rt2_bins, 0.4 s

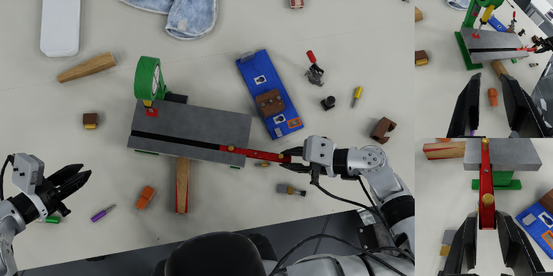R 225 -190 61, 32 80 -51, 93 -38 -1, 18. L 266 202 160, 46 -78 -41, -66 -61 43, 21. Camera 81 8 926, 25 -5 -97, -21 -98 0

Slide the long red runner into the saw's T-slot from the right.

0 137 149 128 128 128 128 216 128 128 128 128 128 128 190
